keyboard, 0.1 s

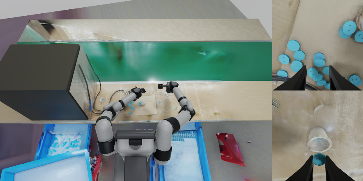R 305 1261 745, 2 99 10, 10 -10 99, 16. L -20 1300 685, 0 100 0, 42 0 -91, 30. Camera 1337, 0 86 51, 100 0 0

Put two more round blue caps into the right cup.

R> f2 w1 x16 L> f2 s1
